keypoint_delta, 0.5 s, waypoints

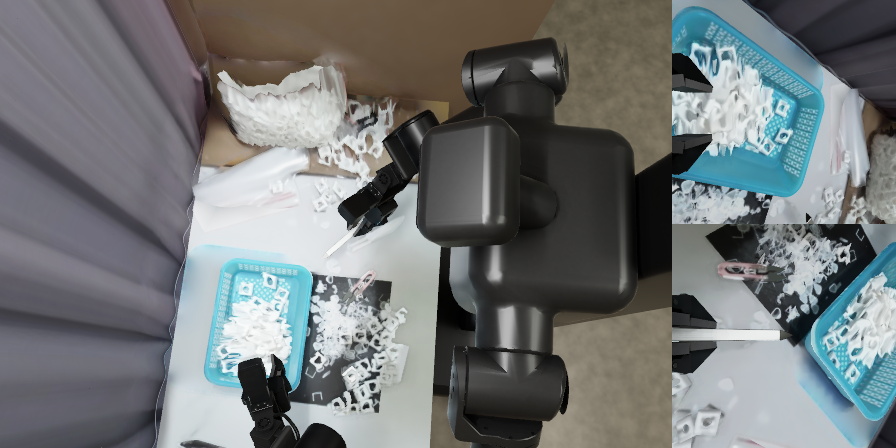R 44 1274 305, -38 86 -35, -65 2 76, 12. L -152 1230 1, -18 76 62, 96 0 29, 38. Camera 1366, 0 97 24, 100 0 0

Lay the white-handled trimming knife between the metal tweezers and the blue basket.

R394474442519492480527491451 L495496613595501464587501534
